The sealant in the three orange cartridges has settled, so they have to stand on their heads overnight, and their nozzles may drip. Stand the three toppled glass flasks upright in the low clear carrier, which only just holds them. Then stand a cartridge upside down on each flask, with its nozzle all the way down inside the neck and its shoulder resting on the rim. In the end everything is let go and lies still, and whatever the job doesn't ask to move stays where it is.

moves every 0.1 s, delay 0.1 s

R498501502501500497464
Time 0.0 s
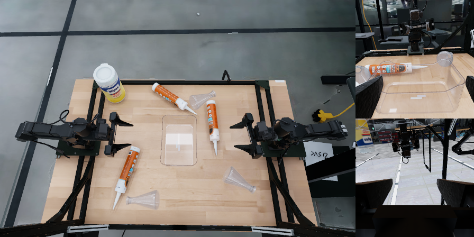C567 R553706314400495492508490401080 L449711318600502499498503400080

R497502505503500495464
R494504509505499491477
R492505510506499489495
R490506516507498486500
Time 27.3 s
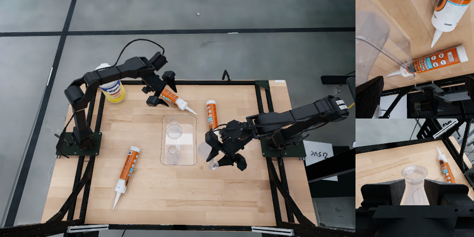C567 R527701286435560453425458551032 L492721367558577472547496588079

R476493524485512502490 L495522524504504508500
R476495527484513502490 L494521524503504508500
R476497529485513502490 L494521524503504508500
R486498517491508502490 L497513514502502505500
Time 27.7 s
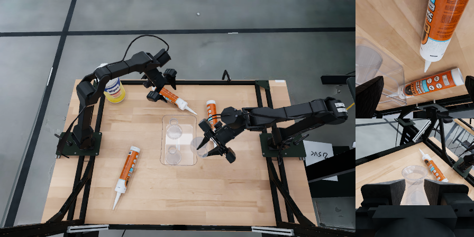C567 R517699296424548455438468572032 L489729376547584473553498585079

R487499518491507502490 L497512512502502504500
R483501524488509502490 L497514515503502505500
R486500521490508501490 L497511513502502504500
R487500519491507501490 L497510511502502503500
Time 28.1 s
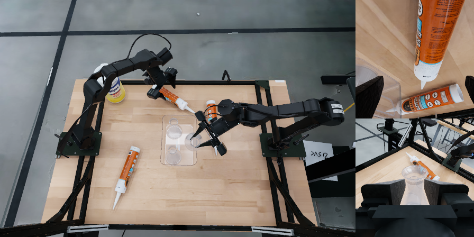C567 R511699305418539459448478583032 L488735382540588474555499583079

R486501520490508502490 L498510510502502503500
R486500520490508502490 L498510511502502503500
R488499515491506502490 L498507509501502502500
R489500513493505502490 L498506506501501502500
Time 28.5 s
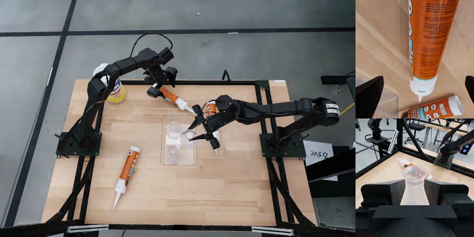C567 R506699313413533463458488590032 L487738385536590475558500582079

R490500512494504501490 L499505505
R492500509495503501490 L499504504501501501500
R495499506496502501490 L499503503
R495498505497502501490 L500502503
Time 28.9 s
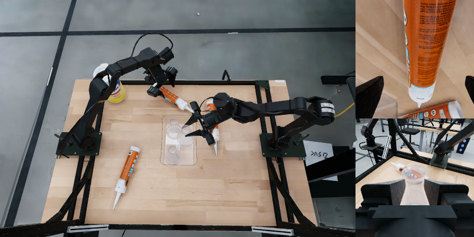C567 R503700317410528466463495593032 L486740387534591475559500581079

R495499504497502501490 L499503504501500501500
R495499503497502501490 L499503504
R496499503497501501490 L500503503500501501500
R496500504498501500490 L499503503
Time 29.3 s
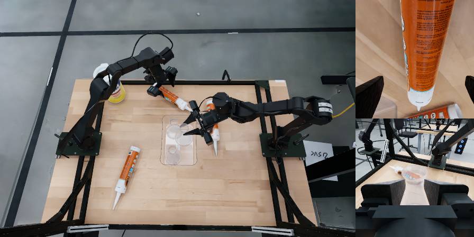C567 R501700318409526467465498594032 L486741388533591475559501581079

R496500504498502500490 L499502503501501501500
R497498503 L499502503
R499499501 L501501502
hold
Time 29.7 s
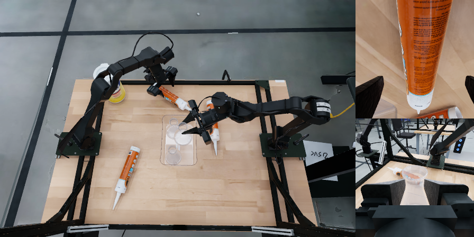C567 R500700319409525468467500595032 L485742389532592476560501580079

hold
hold
R500511501 L503513498
R500523501 L507524494499500499500
R502533500 L507528493
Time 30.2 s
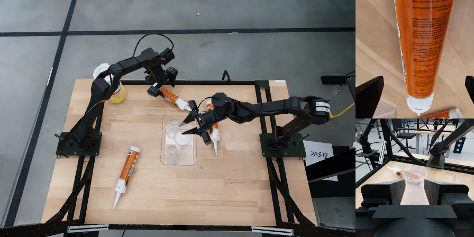C567 R500702319409525468467500595032 L486745388532592475560501580079

R503534500 L506523496
R503528500499500500490 L504516498
R502523500 L503511499
R502521501 L502508499
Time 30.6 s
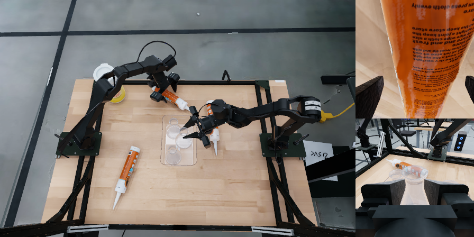C567 R501715319409525468467501595032 L488753386532591475560501580079

R502519500 L501507499
R501512500 L500505500
R500510500 L500502500500500500460
R500510500 L500501500500500500460
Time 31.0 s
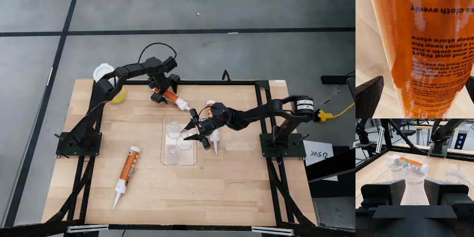C567 R502721319409525468467501595032 L489755386532591475560501580073

R500509500 L500501500500500500460
R500507500 L500501499500500500460
R500506500 L500501499500500500460
R500504500 L500501500500500501460
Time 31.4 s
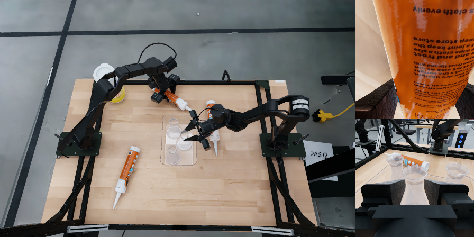C567 R502724319409525468467501595032 L489755386533591475560501580046

R500503501 L500500500500500500460
R500504501
R500505500
R500504500
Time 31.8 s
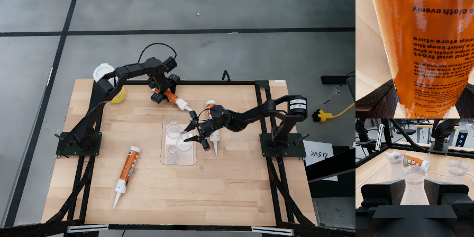C567 R502726319409525468467501594032 L489755386533591475560501580046

R501502500
hold
hold
hold
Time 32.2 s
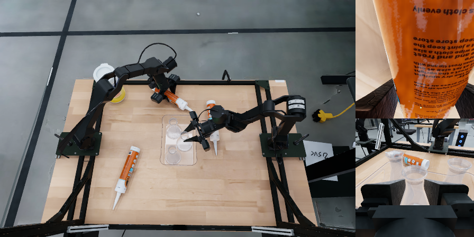C567 R502727319409525468467501594032 L489755386533591475560501580046

R500501500500500500525
R500500500500500500525
R500500500500500500522
R500500500500500500505
hold
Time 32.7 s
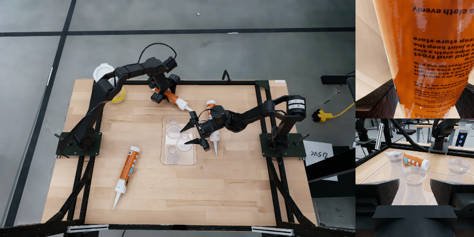C567 R502727319409525468467501594056 L489755386533591475560501580046

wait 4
R504495502 L500491500
R508489503 L500483500
R515480506 L501469501503501499490
R519474507 L502459501507502499490
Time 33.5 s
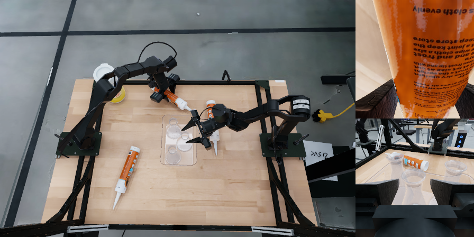C567 R504723320408525468468501595056 L488752386531591474560502580046

R521472495501498501500 L505448500513504499490
R520472482502496502500 L507443498517506500490
R516479476502496502500 L507448496518506500490
R512486477501497501500 L505456494516506500490
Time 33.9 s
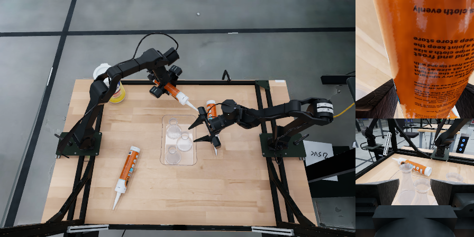C567 R512712317409524465464499593056 L490733385530595489565488575046

R508491482501497501500 L504469495512505500490
R507492482501497501500 L503468493513506501490
R508493479501497501500 L503465491516507502490
R506495485 L502474492512505501490
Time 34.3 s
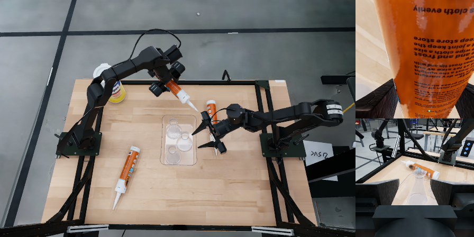C567 R515708309411523462460497592056 L492720383528596504571476566046

R506495487500498500500 L501475491512506501490
R507494484500497500500 L501472488515508503490
R508494480501497500500 L501466484519510504490
R507495482501497501500 L500466483518509503490
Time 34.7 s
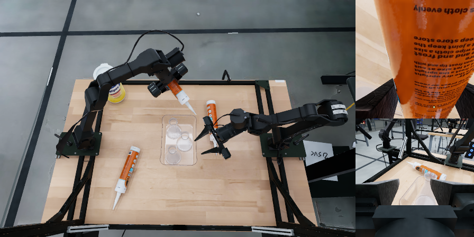C567 R518706302412523458456496590056 L493710378526595520579468552046

R506495485 L499468484517509504490
R506495486500498500500 L499469483518509504490
R505495488500498500500 L499469482518510504490
R505496489 L499470482518510504490
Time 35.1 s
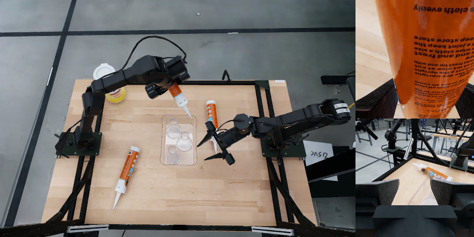C567 R520704295413523456454495589056 L493698371524589539587463532046

R504496489500498501500 L498470482517509505490
R504496490 L497469483518509504490
R503497492501499500500 L498470481518509504490
R504497492501498500500 L498472481517509505490
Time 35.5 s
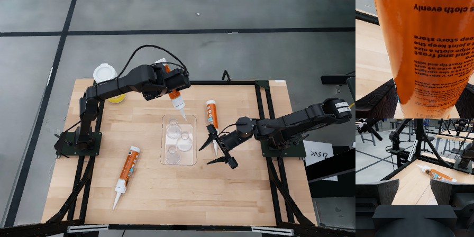C567 R522703291414522454452495587056 L492687363525579556593464510046

R503497494 L498474481517509505490
R503497494 L498476481517509506490
R502498495 L499481481518508507490
R502498496500499501500 L500483480517508507490
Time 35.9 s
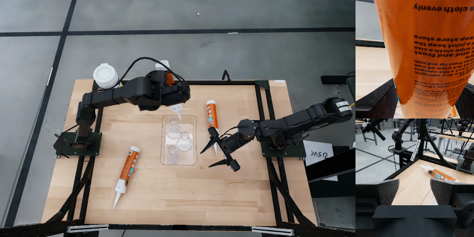C567 R523702289415523453450494587056 L492678355527567569595472489046

R501499498 L501489481516508507490
L501491483515506506490
L501494488511504505490
L501495490508503504490
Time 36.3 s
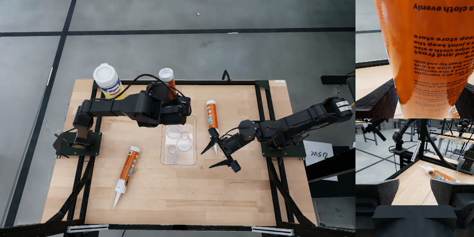C567 R523702288415522452450494586056 L493675347529554579596486474046

L501497492507503504490
L501496492507503503490
L500497494506502502490
L499496497504501500490
